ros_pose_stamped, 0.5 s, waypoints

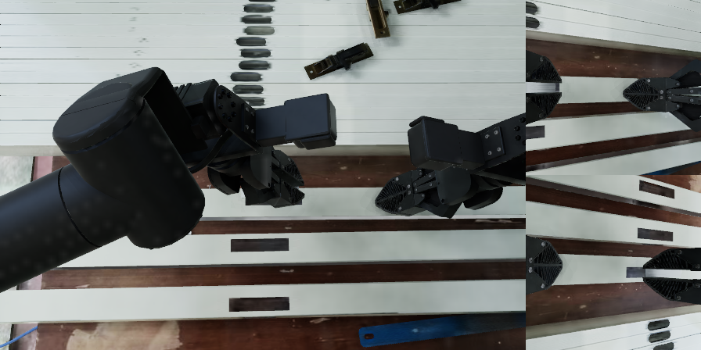R 398 -126 35, 1 51 -86, 100 1 1, 0. L 401 3 68, 0 -47 -88, -100 1 -1, 13. Camera 157 43 781, 35 0 -94, -1 -100 0
right_pose: {position: {x: 0.3983, y: -0.1256, z: 0.0354}, orientation: {x: -0.679, y: -0.685, z: -0.190, w: 0.184}}
right_gripper: {position: 0.0000}
left_pose: {position: {x: 0.4015, y: 0.0034, z: 0.0678}, orientation: {x: 0.683, y: -0.690, z: 0.171, w: 0.169}}
left_gripper: {position: 0.0130}

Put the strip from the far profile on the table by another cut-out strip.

right_pose: {position: {x: 0.3975, y: -0.1272, z: 0.0437}, orientation: {x: -0.679, y: -0.685, z: -0.190, w: 0.184}}
left_pose: {position: {x: 0.4088, y: 0.0596, z: 0.0774}, orientation: {x: 0.676, y: -0.685, z: 0.193, w: 0.192}}
left_gripper: {position: 0.0000}
